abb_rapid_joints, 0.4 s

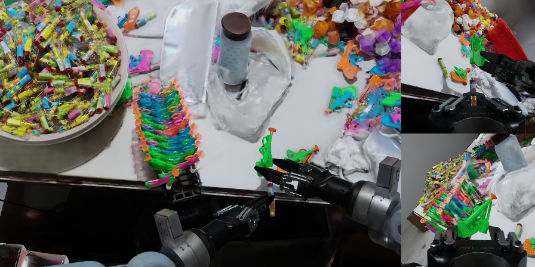R joints 22 31 -77 94 110 -7 -23, 562 -64 104, 43 84 -32, 60 -53 -59, 57. L joints 0 -46 65 -111 -111 -20 -17, 514 -74 56, 67 -68 -30, -32 -63 71, 10. Camera 112 24 1093, 46 4 -89, 9 -100 0
T_ROB_R: MoveAbsJ [21.6,30.9,-77.3,94.1,110.3,-7.3,-22.9], vmax, fine, tool0;
T_ROB_R: g_MoveTo 56.6;
T_ROB_L: MoveAbsJ [0.2,-45.9,65.1,-110.5,-111.0,-19.7,-17.1], vmax, fine, tool0;
T_ROB_L: g_MoveTo 9.9;

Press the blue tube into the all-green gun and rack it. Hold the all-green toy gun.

T_ROB_R: MoveAbsJ [21.6,30.9,-77.3,94.1,110.2,-7.3,-22.8], vmax, fine, tool0;
T_ROB_R: g_MoveTo 15.7;
T_ROB_L: MoveAbsJ [-0.5,-46.1,64.5,-110.0,-111.9,-18.7,-16.8], vmax, fine, tool0;
T_ROB_L: g_MoveTo 0.0;
